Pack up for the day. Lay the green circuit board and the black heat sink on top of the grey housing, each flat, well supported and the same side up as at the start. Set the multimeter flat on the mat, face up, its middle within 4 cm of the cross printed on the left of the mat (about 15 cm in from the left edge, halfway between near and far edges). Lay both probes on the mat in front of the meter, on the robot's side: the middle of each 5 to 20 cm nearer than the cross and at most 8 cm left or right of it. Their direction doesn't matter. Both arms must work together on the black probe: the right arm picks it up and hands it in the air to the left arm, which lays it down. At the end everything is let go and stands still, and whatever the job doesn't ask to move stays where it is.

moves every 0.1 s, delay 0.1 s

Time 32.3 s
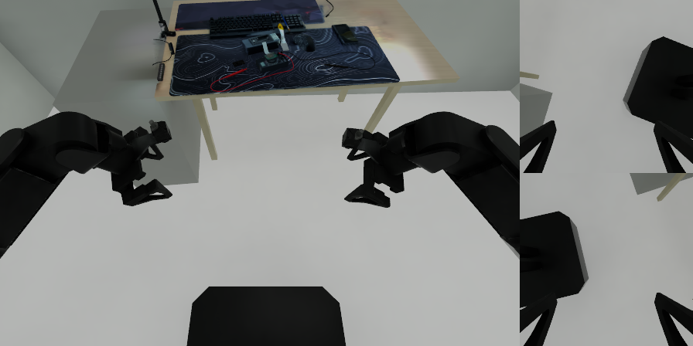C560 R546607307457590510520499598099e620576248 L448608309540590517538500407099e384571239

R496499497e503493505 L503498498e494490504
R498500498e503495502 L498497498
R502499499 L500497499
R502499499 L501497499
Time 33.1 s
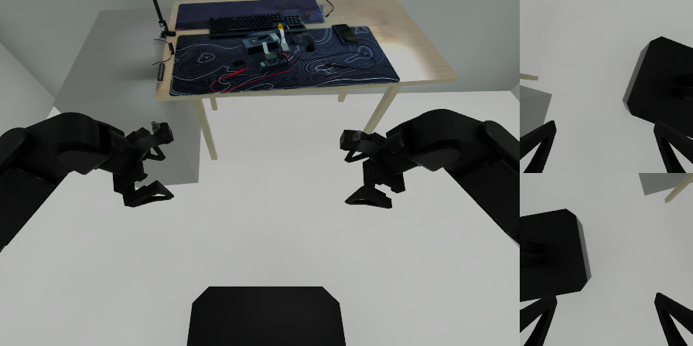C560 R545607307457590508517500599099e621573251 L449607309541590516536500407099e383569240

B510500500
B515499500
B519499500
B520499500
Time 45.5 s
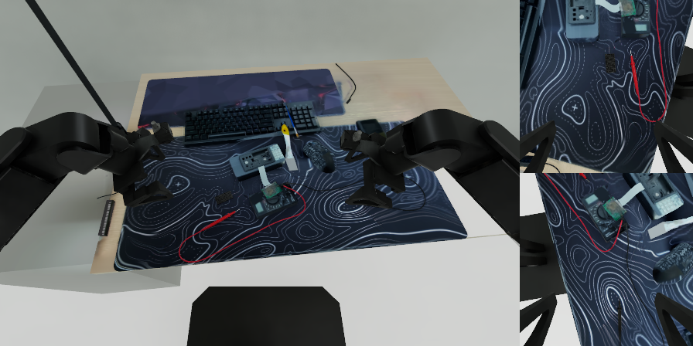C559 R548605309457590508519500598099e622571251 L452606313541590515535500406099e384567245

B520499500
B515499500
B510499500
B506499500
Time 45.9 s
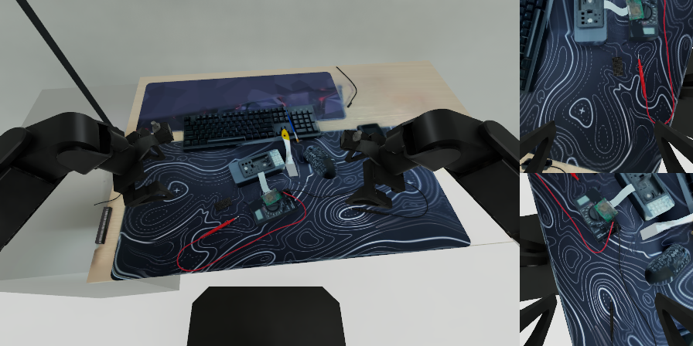C558 R548608311457590508518500598099e623574254 L452609314541590516536500407099e385570245

hold
hold
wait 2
R490505502501495496494
R481510504502489493494
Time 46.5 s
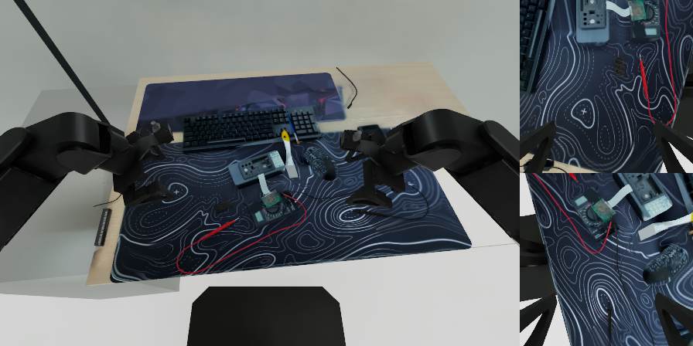C558 R548609309460591507515499599097e621574257 L452609313541590516536500407099e385570245

R462517509503481489485e474497550
R451524511503476486488e462493563
R449526512503472483482
R448528512502473483488
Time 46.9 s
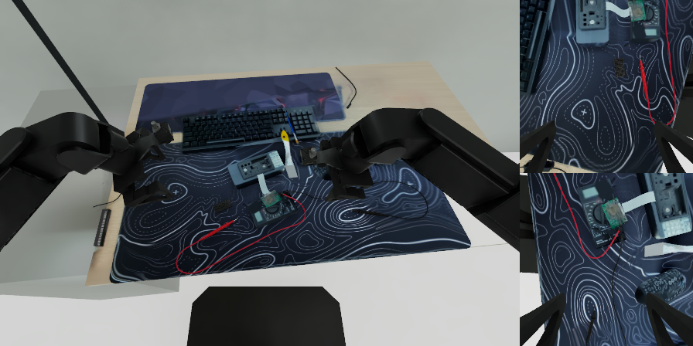C558 R530618314480598501476494597072e606572277 L452609313541590516536500407099e385570245

R450528510501476484484
R457526511502478485490e442481550
R471525508501485489492e458479538
R487522509502491491500
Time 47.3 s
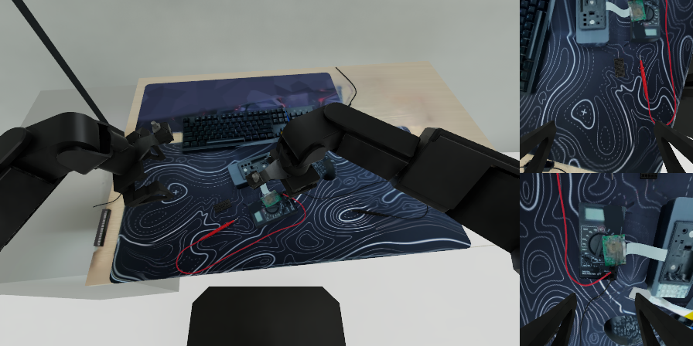C558 R515626317496600501450497587058e589570292 L451609313541590516536500407099e385570245

R493526503500496496500
R497529498e488501503
R496519494e492500502
R500508497
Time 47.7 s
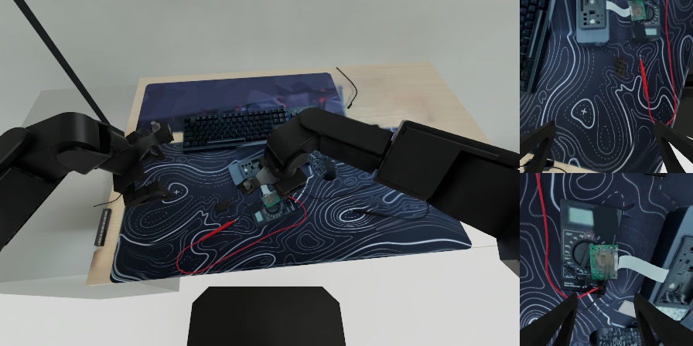C558 R514636317500600500447500585057e583568296 L452609313541590516536500407099e385570245

R496499502
R496499501
R496499501
R495499501
R496499501
R498499501
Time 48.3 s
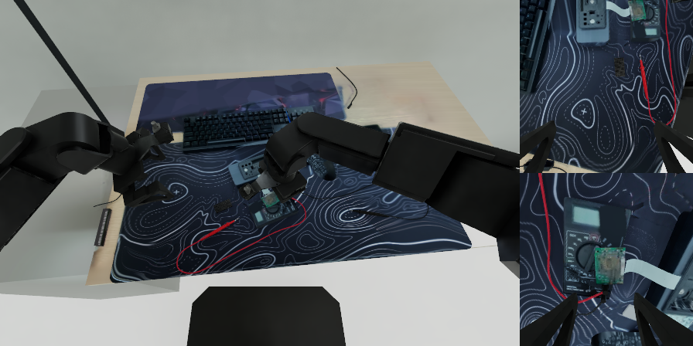C558 R513635317499600500447500585057e583568296 L452609313541590516536500407099e385570245

hold
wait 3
R500507502
R499515504500499500500
R499516500
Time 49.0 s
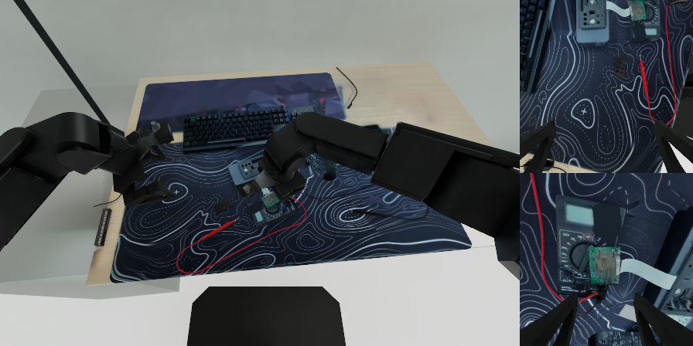C558 R513638320499600502447498585057e581569296 L452609313541590516536500407099e385570245

R499515497
R500513494
R500512492
R500510492
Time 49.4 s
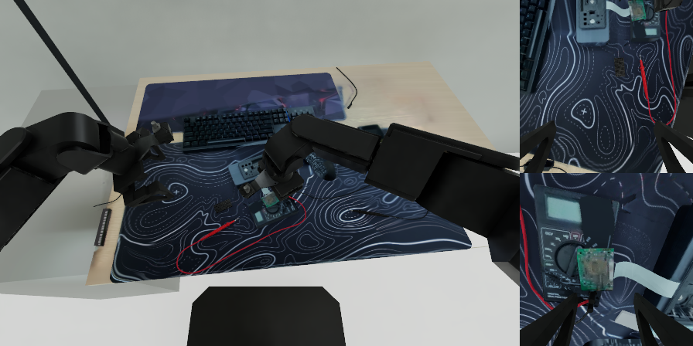C558 R513641321499600502447498585057e580569296 L452609313541590516536500407099e385570245

R500509492
R500507492
R499506492
R499505492
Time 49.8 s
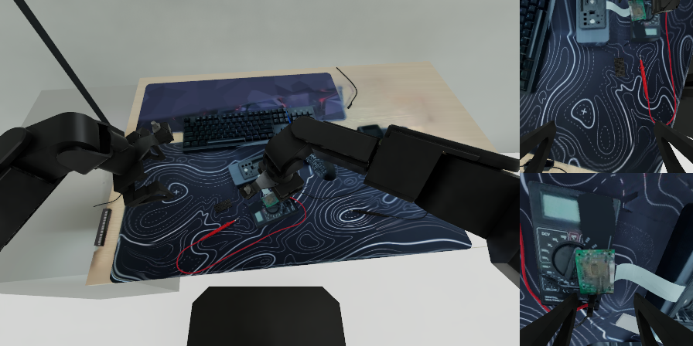C558 R513642321499600502447498585057e580570296 L452609313541590516536500407099e385570245

R499505492
R499505492
R499503494
R499501497
hold
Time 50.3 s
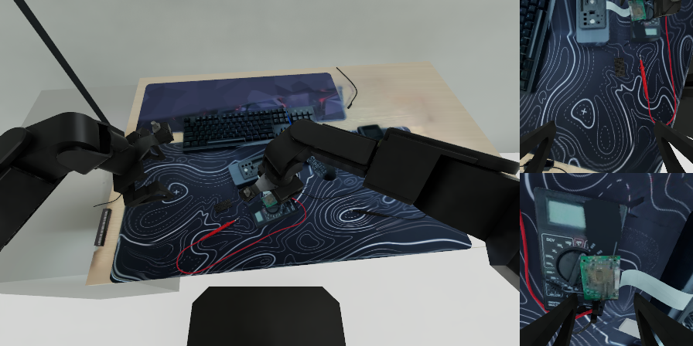C558 R513643319499600501447499585057e580571296 L452609313541590516536500407099e385570245

hold
R500500499500500500465
R500500499500500500465
R500500499500500500479
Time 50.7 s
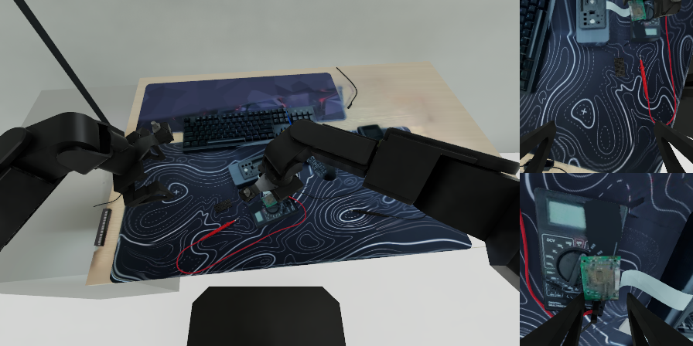C558 R513643319499600501447499585033e580571296 L452609313541590516536500407099e385570245

R500500499500500500489
R500500499500500500489
R500500499500500500489
R501492499
R501484499
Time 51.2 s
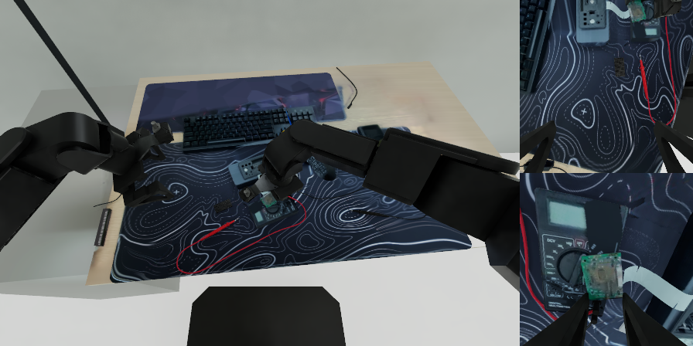C558 R513642318501600500447500585033e580571295 L452609313541590516536500407099e385570245

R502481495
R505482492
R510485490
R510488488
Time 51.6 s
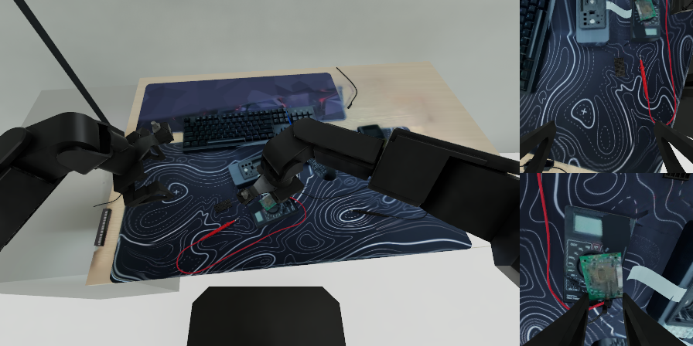C558 R514636315500600501447499585027e582570295 L452609313541590516536500407099e385570245

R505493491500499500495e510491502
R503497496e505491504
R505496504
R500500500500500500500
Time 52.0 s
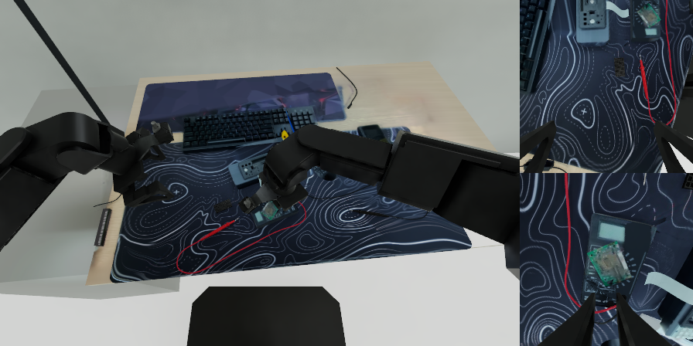C558 R514637310500600499446501584021e584570295 L452609313541590516536500407099e385570245

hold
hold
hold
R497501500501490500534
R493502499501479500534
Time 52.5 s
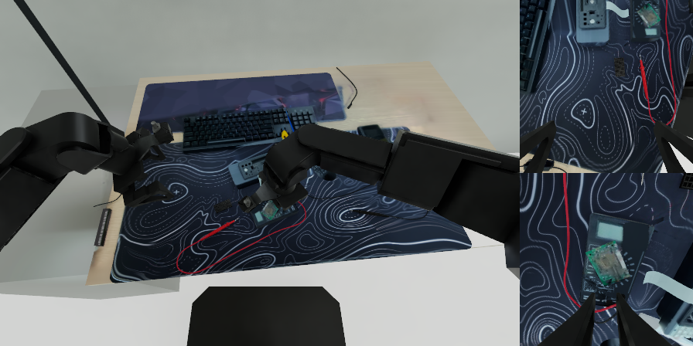C558 R514637309499600499441501581034e583569295 L452609313541590516536500407099e385570245

R490501500501474500519
R485499504502472500500
R489505503502483500500
R493510502501494500500e487487511
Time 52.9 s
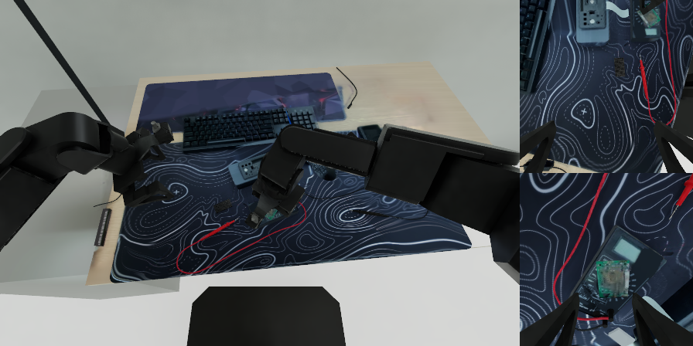C558 R510639308499600500417499555053e578568298 L452609313541590516536500407099e385570245

R499512501e492485511
R505508507503498497500
R501504507
R500503503
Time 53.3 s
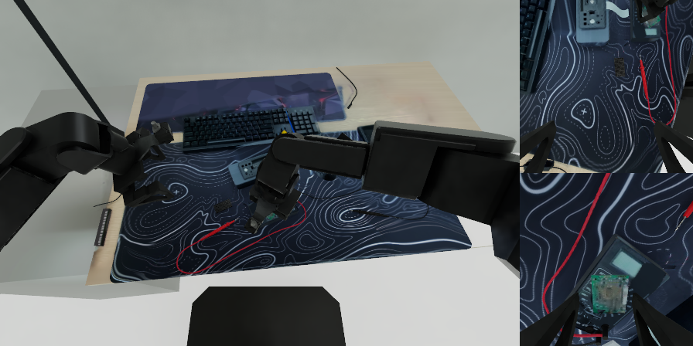C558 R510643308498600500416499554053e576565300 L452609313541590516536500407099e385570245

R500503503e495492506
R500503503e495492506
R502502502
R502502501
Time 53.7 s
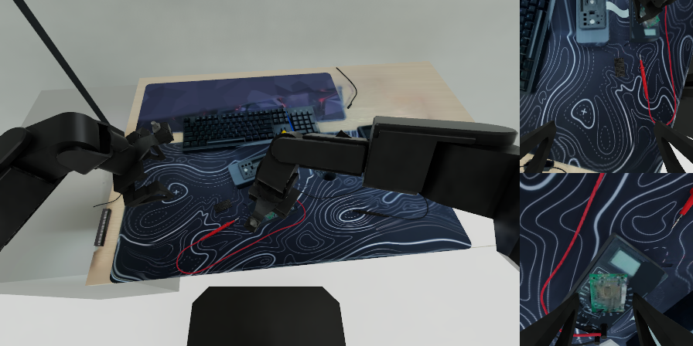C558 R509643309498600501416498554054e575563302 L452609313541590516536500407099e385570245

R502502501
R502502501
R502502501
R502502501
R502501501
R502500501
R502500501500501499468
R502500501500501499468
R501500501500500499482
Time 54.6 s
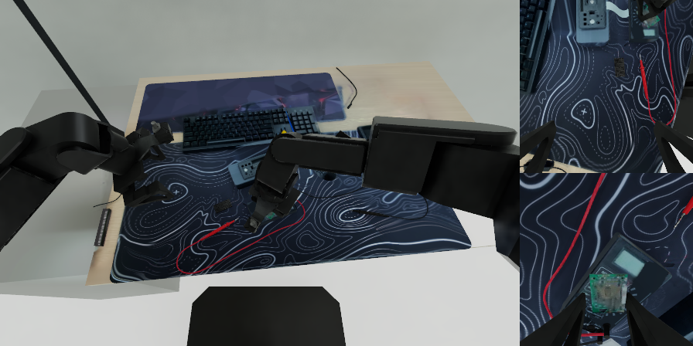C558 R509643309499600501416499554033e575563302 L452609313541590516536500407099e385570245

R501500501499500500489
R500500500499500500489
R501500500500500499489
R501487501
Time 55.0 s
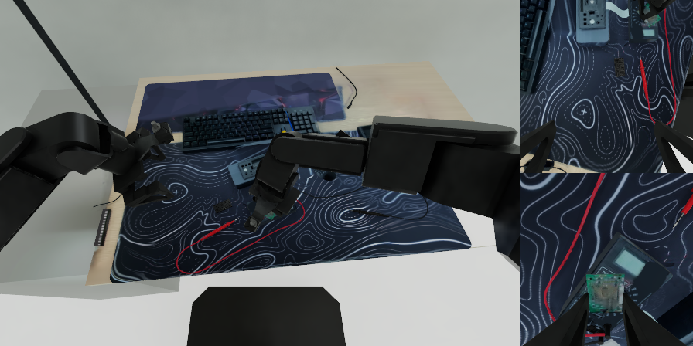C558 R510643309499600501416499554033e575562302 L452609313541590516536500407099e385570245

R500474501
R498469512501502501490e504475512
R496468520502504502490e502470514
R503479535502513498490
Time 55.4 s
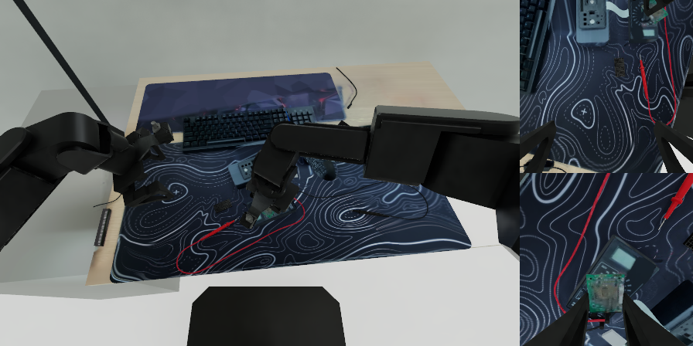C558 R508634311500600500418500557033e574558304 L452609313541590516536500407099e385570245

R502490540498522498490
R504499557498529496490
R499497566499531497490
R498497560500528497490
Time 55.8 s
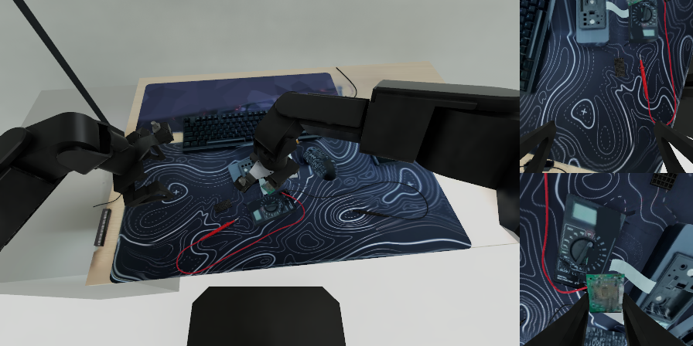C558 R509633328503600494443507582033e570552308 L452609313541590516536500407099e385570245

R500500549499524498490
R501508530499514499490
R500512518500507499490
R501511509
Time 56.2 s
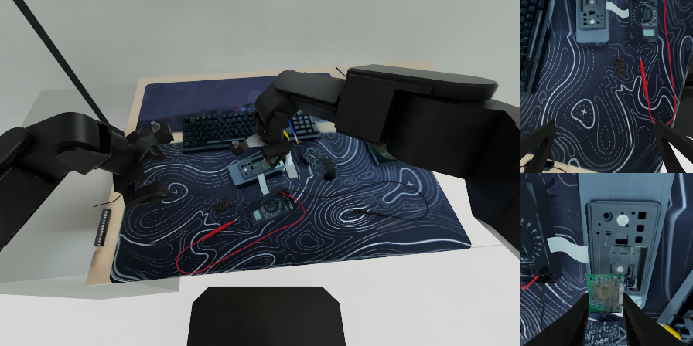C558 R509636341503600492463508592033e561550310 L452609313541590516536500407099e385570245

R499509503
R500507499
R499506498
R498504496
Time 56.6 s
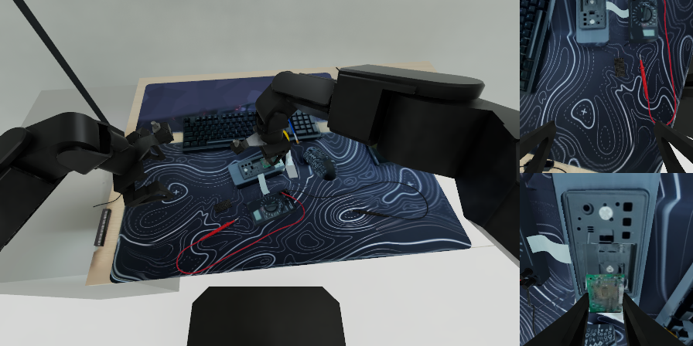C558 R510638343503600493464508593033e558551310 L452609313541590516536500407099e385570245

R498503496
R497502496
R497502496
R497502496
R497501497
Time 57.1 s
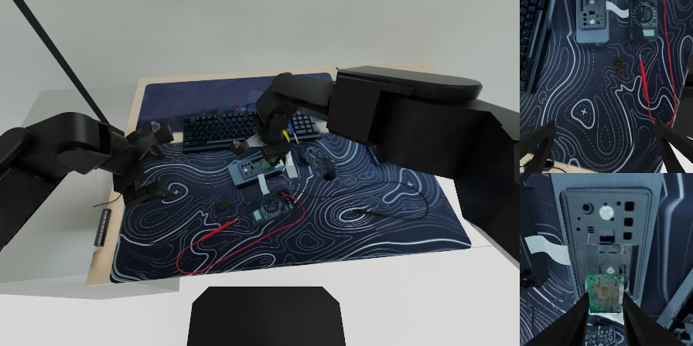C558 R510639342504600492464508593033e557551309 L452609313541590516536500407099e385570245

R498500499
R498499500
hold
hold
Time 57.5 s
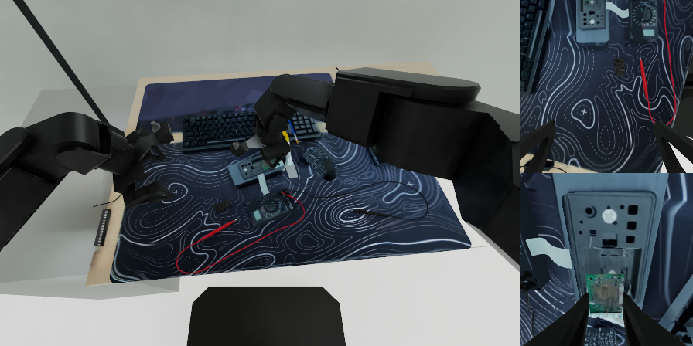C558 R509639342504600492463508593033e557551309 L452609313541590516536500407099e385570245

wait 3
R500499500500500500515
R500499500500500500514
R500499500500500501511
hold
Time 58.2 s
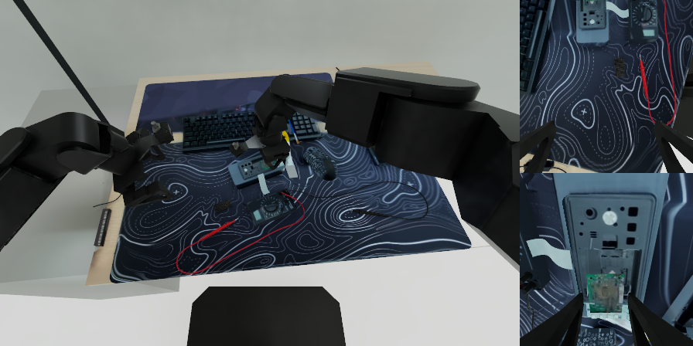C558 R509639342503600492463508593045e557551309 L452609313541590516536500407099e385570245

R502500501
R502500501
hold
R501488500 L501500500499499504500
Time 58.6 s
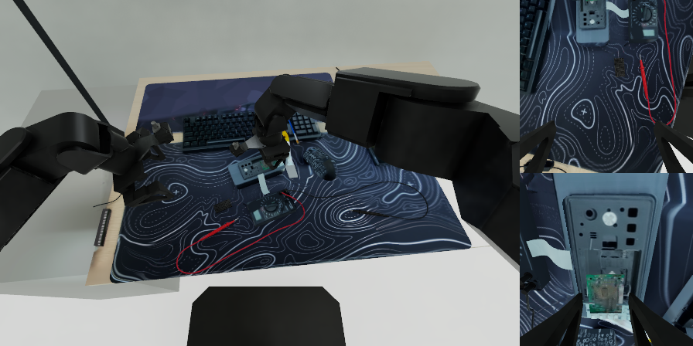C558 R509639342503600492463508593046e558551309 L452609313541590516536500407099e385570246

R500476500 L502500500497498507500
R506471498500501502500 L509498499496499510500e500489523
R516469500502503501500 L514497500495499513500e503488531
R532479492503506501500 L512498498494501517500
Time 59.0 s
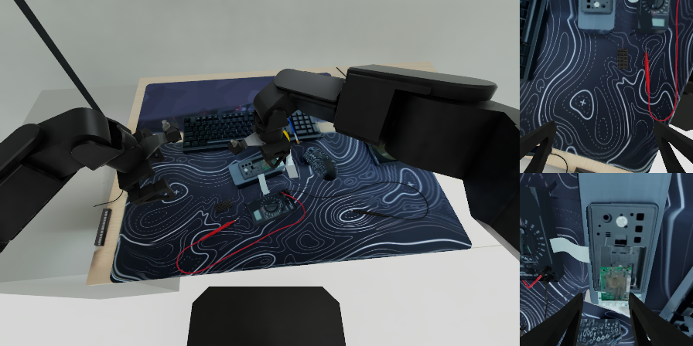C558 R513630339505600493467508594046e570551308 L451610313520598509542499409099e386566254

R543490483502508502500 L512499499494500516500
R553498473501510502500 L517500500495500512500e502466547
R556504465500510502500 L510498499496502513500e501457547
R554503463500509503495 L505503498497501509500
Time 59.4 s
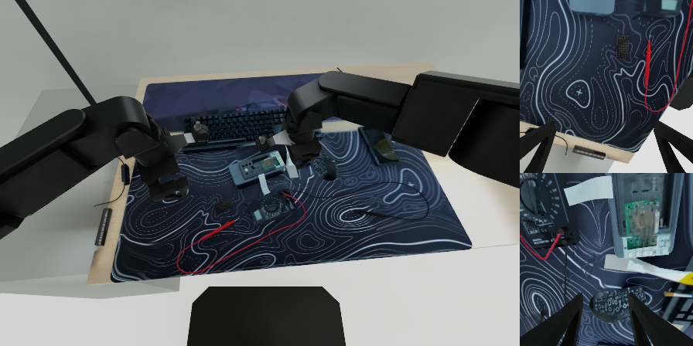C558 R535630331503600496482505598045e594551299 L455610314502600502545501411099e388560268

R554500466501510502495 L512509497498502504500
R555499468501511501495 L523521496498501501484e515505518
R556500468502511501500 L531531497499501500484e521507522
R557501469502511501500 L529535501499502502478
